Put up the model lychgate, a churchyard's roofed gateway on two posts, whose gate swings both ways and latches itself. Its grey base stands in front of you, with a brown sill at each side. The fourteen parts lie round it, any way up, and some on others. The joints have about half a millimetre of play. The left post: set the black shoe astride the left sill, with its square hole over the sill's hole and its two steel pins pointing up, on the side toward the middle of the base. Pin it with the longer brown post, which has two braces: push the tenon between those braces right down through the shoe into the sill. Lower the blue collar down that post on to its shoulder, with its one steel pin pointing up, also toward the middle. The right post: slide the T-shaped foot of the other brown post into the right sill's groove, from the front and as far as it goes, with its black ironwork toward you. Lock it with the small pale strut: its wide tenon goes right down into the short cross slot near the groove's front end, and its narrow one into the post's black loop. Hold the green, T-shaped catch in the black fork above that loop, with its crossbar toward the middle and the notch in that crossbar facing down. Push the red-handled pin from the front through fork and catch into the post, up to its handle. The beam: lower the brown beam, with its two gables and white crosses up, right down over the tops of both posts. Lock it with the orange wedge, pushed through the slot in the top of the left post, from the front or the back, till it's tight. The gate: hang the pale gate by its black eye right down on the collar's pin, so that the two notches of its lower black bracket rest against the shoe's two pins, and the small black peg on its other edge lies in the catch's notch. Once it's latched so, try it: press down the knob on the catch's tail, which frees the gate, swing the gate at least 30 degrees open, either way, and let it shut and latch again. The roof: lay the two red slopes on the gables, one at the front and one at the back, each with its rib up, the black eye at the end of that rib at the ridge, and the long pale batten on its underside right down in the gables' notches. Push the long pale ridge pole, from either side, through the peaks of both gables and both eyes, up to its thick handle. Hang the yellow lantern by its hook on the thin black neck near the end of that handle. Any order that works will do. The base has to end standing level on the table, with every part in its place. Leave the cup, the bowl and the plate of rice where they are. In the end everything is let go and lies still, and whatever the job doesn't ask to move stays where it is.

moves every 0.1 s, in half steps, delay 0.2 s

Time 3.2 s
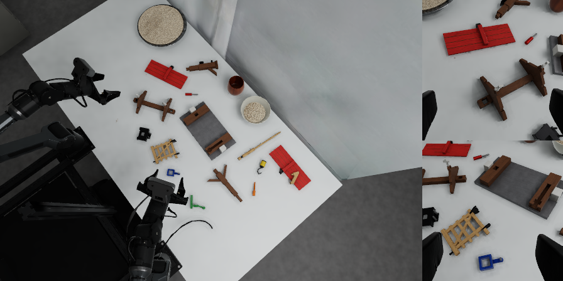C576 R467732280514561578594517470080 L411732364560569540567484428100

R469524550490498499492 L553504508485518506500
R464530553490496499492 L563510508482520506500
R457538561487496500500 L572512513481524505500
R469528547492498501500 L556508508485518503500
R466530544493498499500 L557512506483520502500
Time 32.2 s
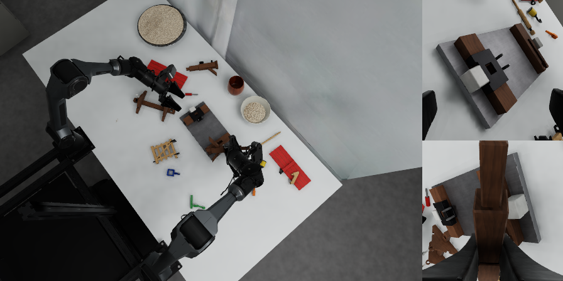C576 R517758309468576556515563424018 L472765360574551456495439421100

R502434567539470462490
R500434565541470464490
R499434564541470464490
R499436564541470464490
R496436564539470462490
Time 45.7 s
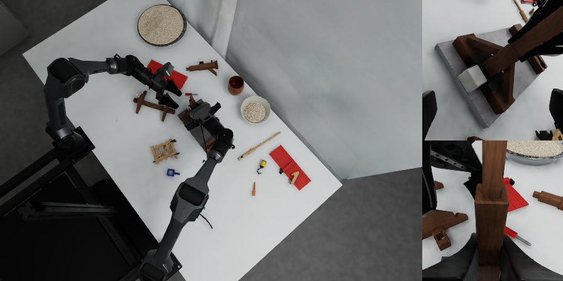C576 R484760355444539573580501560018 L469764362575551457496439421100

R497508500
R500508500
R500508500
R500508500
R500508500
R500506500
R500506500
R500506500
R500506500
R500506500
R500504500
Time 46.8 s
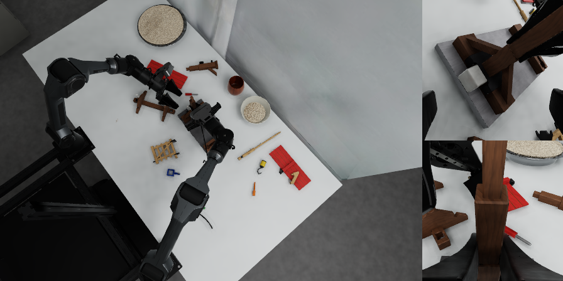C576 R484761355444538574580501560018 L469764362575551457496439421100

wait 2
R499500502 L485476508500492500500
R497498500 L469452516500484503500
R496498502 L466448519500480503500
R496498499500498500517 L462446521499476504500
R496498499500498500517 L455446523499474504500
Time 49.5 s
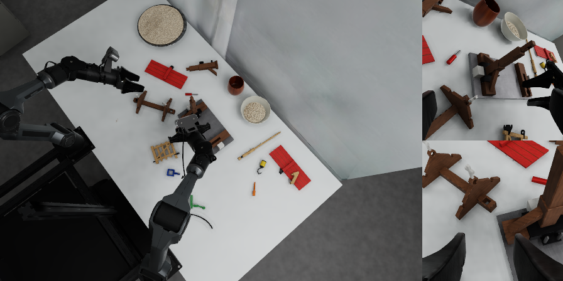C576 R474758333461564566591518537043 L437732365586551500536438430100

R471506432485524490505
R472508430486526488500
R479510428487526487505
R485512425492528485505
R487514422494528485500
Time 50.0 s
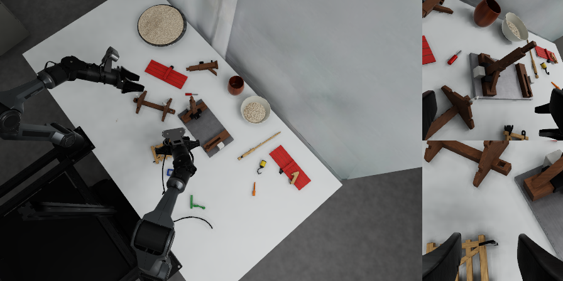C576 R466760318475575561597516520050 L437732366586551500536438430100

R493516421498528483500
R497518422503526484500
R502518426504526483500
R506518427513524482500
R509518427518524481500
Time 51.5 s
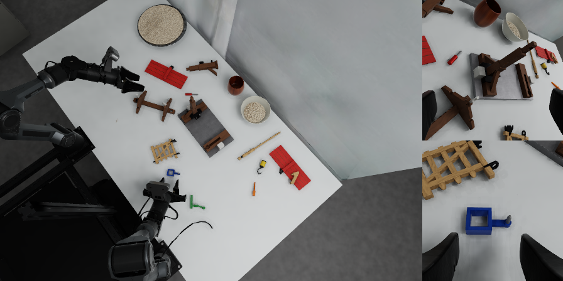C576 R462775279516564575599495484053 L437732366586551500536438430100

R487512503507496504500
R489512501507496504500
R489510501507496504500
R492504501505498504500
R493500502
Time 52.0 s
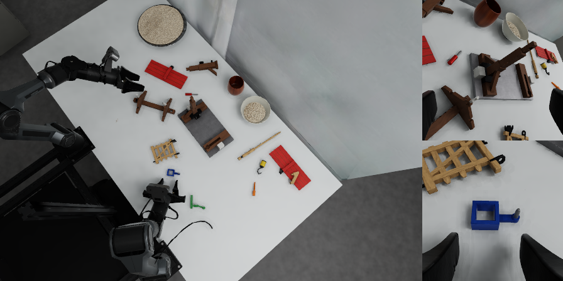C576 R461779279514561578599496485053 L437732366586551500536438430100

R494498501
R494500501
R494500501
hold
hold
hold
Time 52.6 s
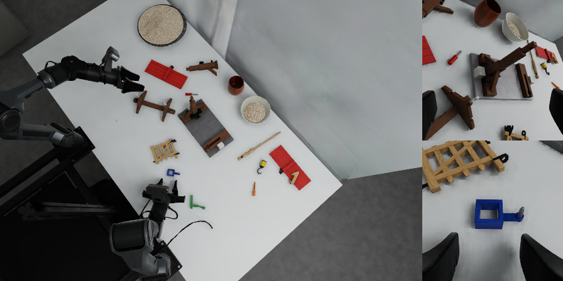C576 R460779279513560579599498486053 L437732366586551500536438430100

hold
hold
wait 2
R504506511
R506512518497500500500
R506510518
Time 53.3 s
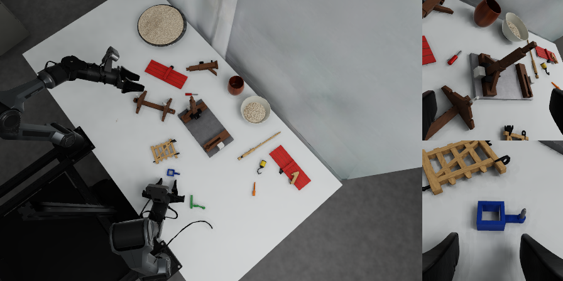C576 R460779280512560579599498486053 L437732366586551500536438430100

R506508521497502500500
R507510519
R507512519496502499500
R509512518
R506512518
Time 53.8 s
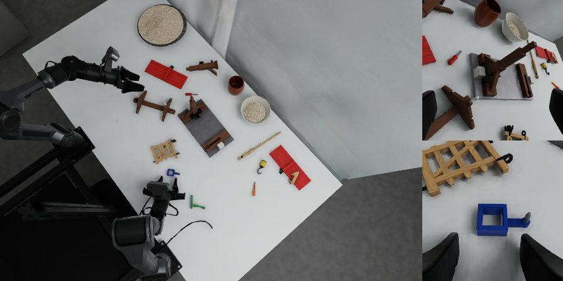C576 R460781282512561578599499486053 L437732366586551500536438430100

R504512517
R505508512
R505504507
R505504504
R505504504
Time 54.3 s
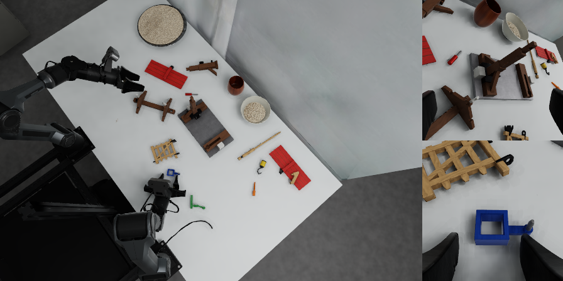C576 R460783285512561578599499486053 L437732366586551500536438430100

R505504504
R505504504
R504504501
R503504500
R501504498
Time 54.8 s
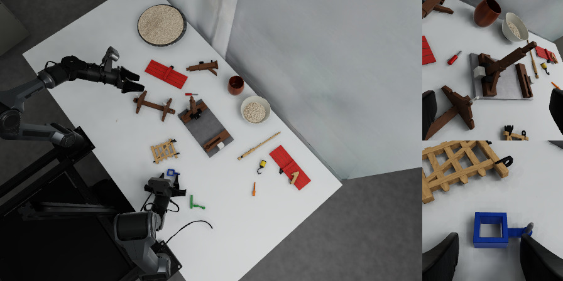C576 R461783286512561578599498486053 L437732366586551500536438430100

R500504497
R500504497
R500504497
R500504497
R501504496496500499460
R500504497496500499460
R501504496497500500461
R499504494497500500473
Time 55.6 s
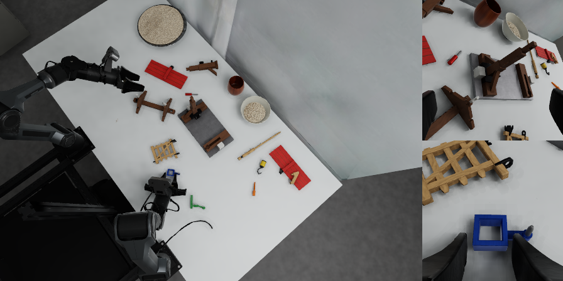C576 R461783286512561578599498486033 L437732366586551500536438430100

R501502496499500502473
R502504494497502500473
R501502496
hold
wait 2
R500496500
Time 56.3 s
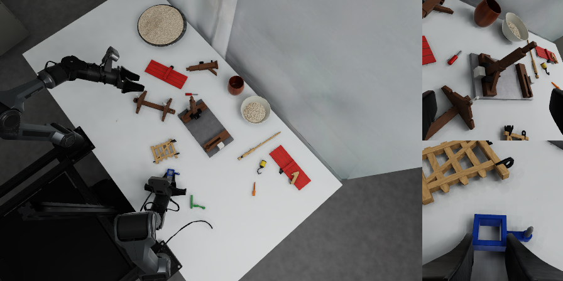C576 R461783286512562578599498486028 L437732366586551500536438430100

R500490500
R499486502
R497482503503498500490
R496462505
R496442507506498499490
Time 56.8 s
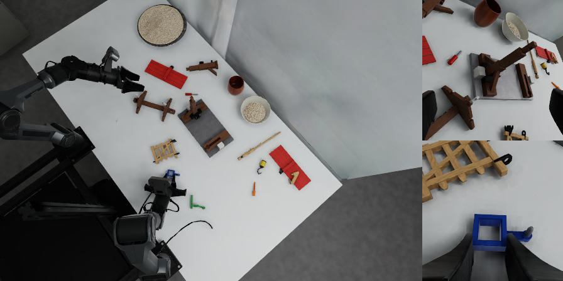C576 R461783285513564576599498486028 L437732366586551500536438430100

R479416529512494507490
R462400552517492514490
R443390575517488520490
R431386586518484523490
R426384592513482521490
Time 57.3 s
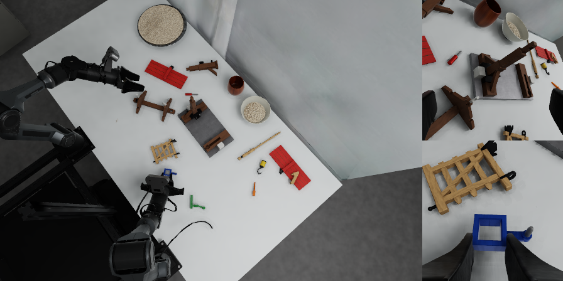C576 R458773287507566575599503488028 L437732366586551500536438430100

R426384595511482522490
R436384602506484515490
R446384606504486511490
R469388615500494500490
R488398620497504495490
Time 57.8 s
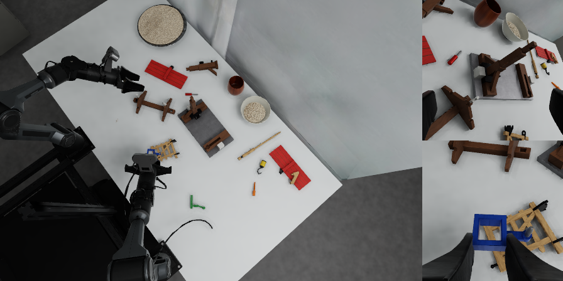C576 R444755304490566574599517498028 L437732366586551500536438430100

R516418609498516490490
R532432597502520486490
R536442588503522487490
R523454563506514489490
R528454563509518489490
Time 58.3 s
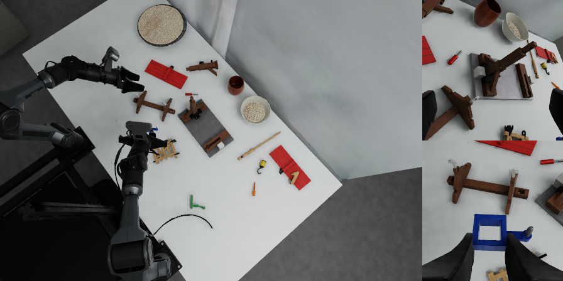C576 R445742324498573569599511490028 L437732366586551500536438430100

R537452568512522489490
R541450570513524490490
R549448569515528489490
R556450570516532487490
R545454558516528490490
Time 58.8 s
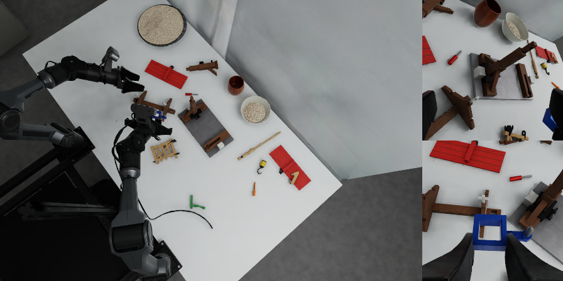C576 R453738335516573566597502475028 L437732366586551500536438430100

R550456555519530490490
R556456557521534487490
R565456557524540486490
R569460552527540486490
R547464537523526491490
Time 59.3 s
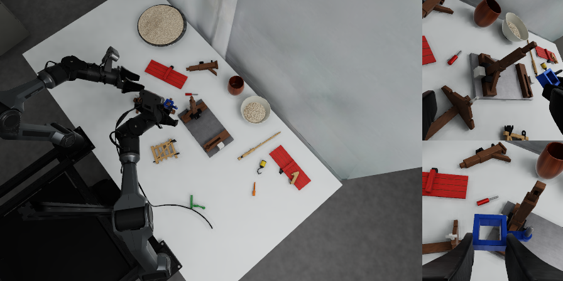C576 R464735344539568562587495452028 L437732366586551500536438430100

R544468531522524492490
R544470529522524492490
R542472527522526492490
R539476522519522495490
R530480517518516497490
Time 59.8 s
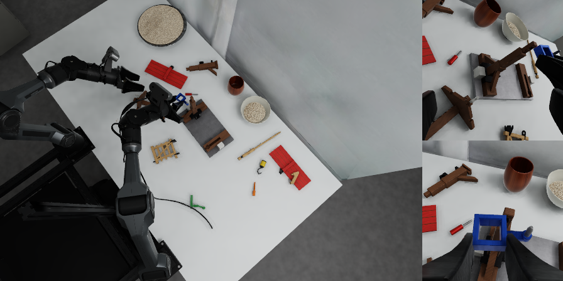C576 R475735349557560556574493433028 L437732366586551500536438430100

R524480515515512497490
R520478517515510497490
R517478517515508497490
R518478515515508497490
R518478515515508497490
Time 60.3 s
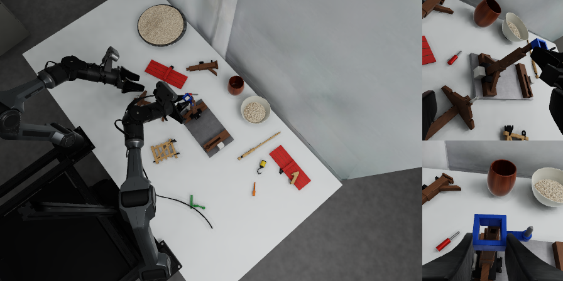C576 R480737350565557551564495424028 L437732366586551500536438430100

R516478516514504496490
R510478513511502496490
R507478514510498498490
R504478514510498498490
R503478515510496498490
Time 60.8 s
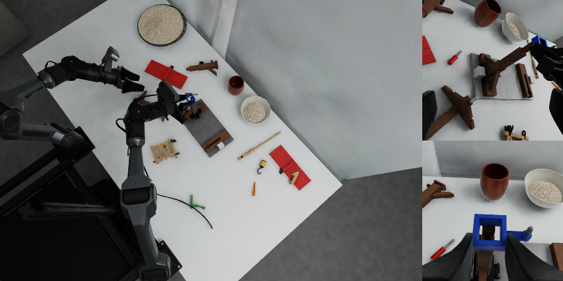C576 R482738350568555549560496420028 L437732366586551500536438430100

R504478514510496498490
R503480513508498499490
R499482510508498499490
R497486510506496499490
R496492507
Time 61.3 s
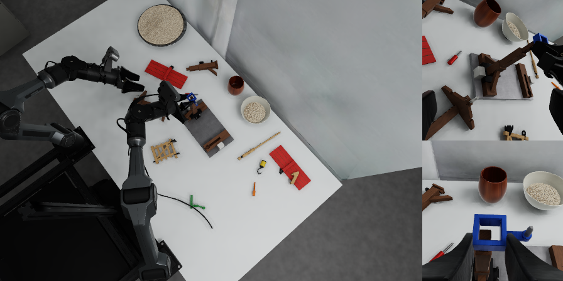C576 R483737350569554549559497420028 L437732366586551500536438430100

R497494503
R500496500
R498496499
R498496499
hold
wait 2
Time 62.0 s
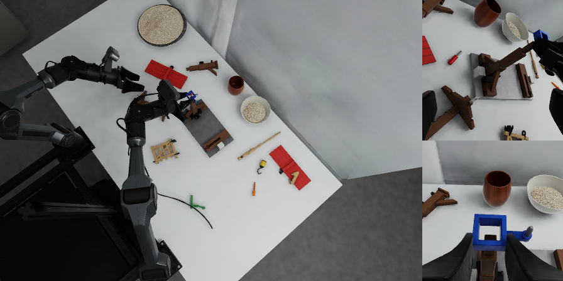C576 R483736352568553551561499420028 L437732366586551500536438430100

hold
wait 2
R501506498
R503512500497500503490
R503514500
R504516501496500505490
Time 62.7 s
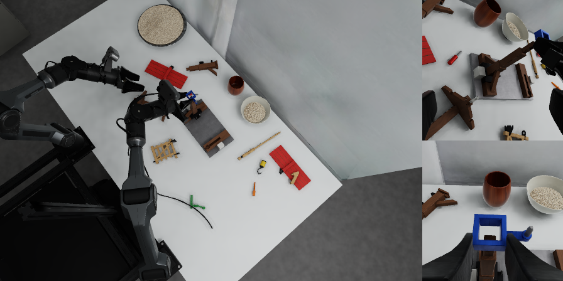C576 R483735351568553551561499420028 L437732366586551500536438430100

R502516501
R502512501
R502510501
R502510501
R502510501
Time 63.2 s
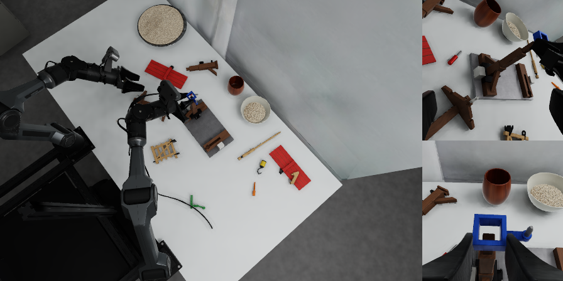C576 R483736351567554551561499421028 L437732366586551500536438430100

R502510501
R502508501
R502506501
hold
hold
hold
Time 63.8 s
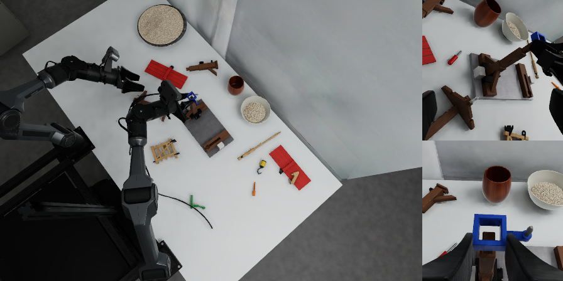C576 R483737351567555550561499420028 L437732366586551500536438430100

hold
R500504500
R500510500499498502490
R500514500497498503490
R498518499
R498522499496500505490
R498526499496500505490
R498522499
R500520500497498503490
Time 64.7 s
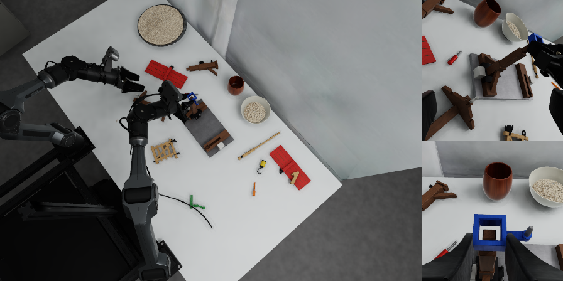C576 R483739352566557550561499421028 L437732366586551500536438430100

R498522499497498503490
R498522499
R498522499497500503490
R498522499
R500518500
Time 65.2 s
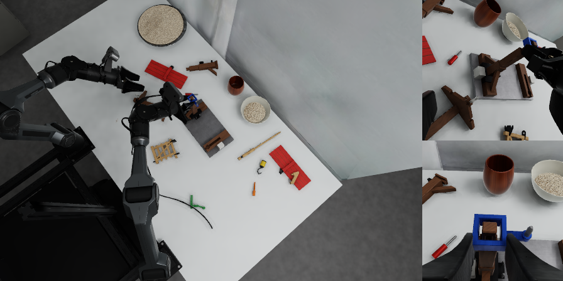C576 R483742352564558549561499421028 L437732366586551500536438430100

R500514500
R498510499
R498508499
R498506499
R498506499
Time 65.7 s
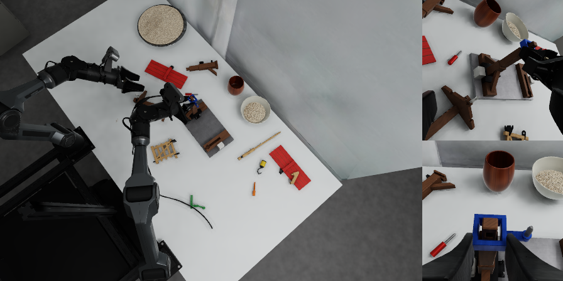C576 R483744352564559549561499421028 L437732366586551500536438430100

R498504499
hold
hold
hold
hold
hold
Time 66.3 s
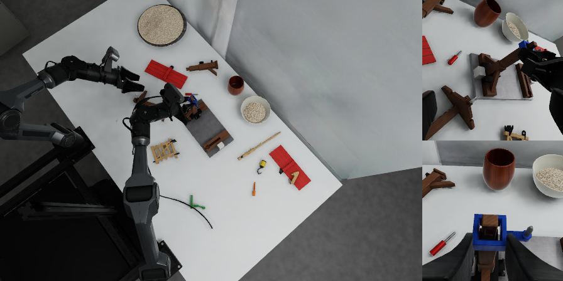C576 R483745351564559549561499421028 L437732366586551500536438430100

R500504500
R500506500499500502490
R500508500
R500510500
R500510500
R500508500
R502506501
R502504501
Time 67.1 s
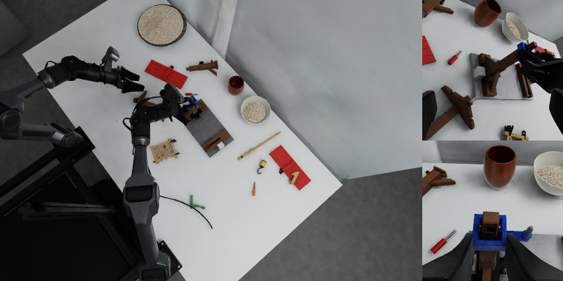C576 R483746351563560549561500421028 L437732366586551500536438430100

R502504501
hold
hold
hold
hold
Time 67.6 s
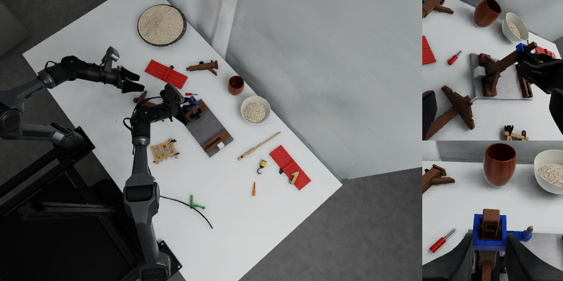C576 R483747351563560548561499421028 L437732366586551500536438430100

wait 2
R500496500
hold
R498500499
R498504499
R496508499
R496512499502498501490
R496520499
R497522497
R498514499
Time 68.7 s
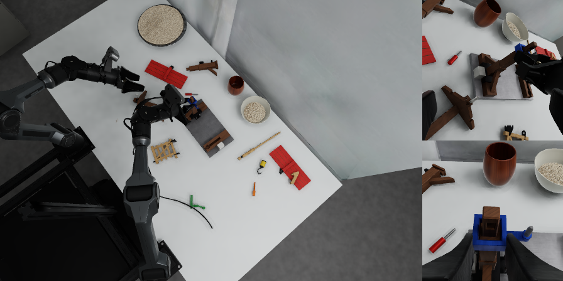C576 R483748351563560549561500421028 L437732366586551500536438430100

R500514497
R501514498
R501518498
R501518498
R501522498
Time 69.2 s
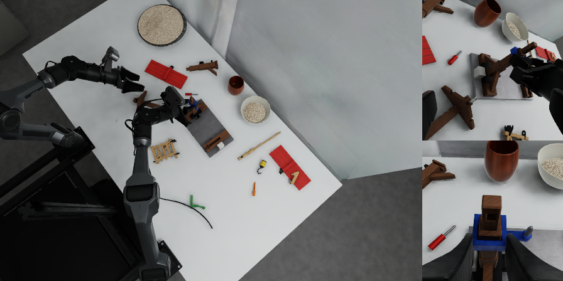C576 R483751352563560549562501421028 L437732366586551500536438430100

R500520497
R500514497
R500510497
R500508497
R500508497
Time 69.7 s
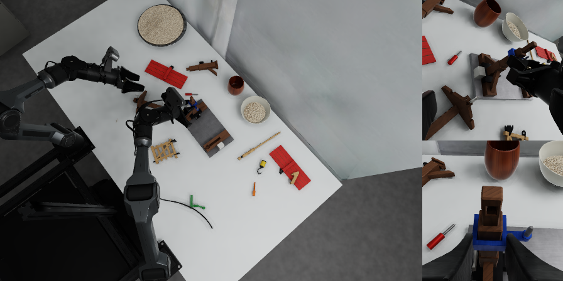C576 R483753352563560550562501421028 L437732366586551500536438430100

R500508497
R500506497
R501504498
hold
hold
hold
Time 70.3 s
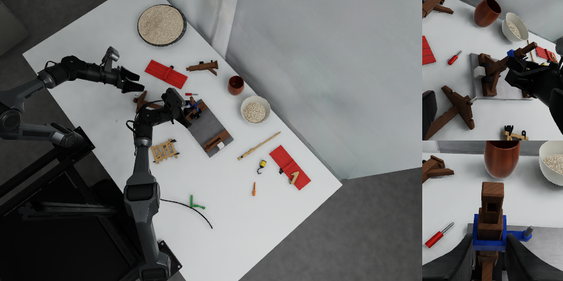C576 R483754351563560549562500421028 L437732366586551500536438430100

R497506500
R493512499
R493522499
R494528501
R494524501
R496520502
R496518502
R494518501
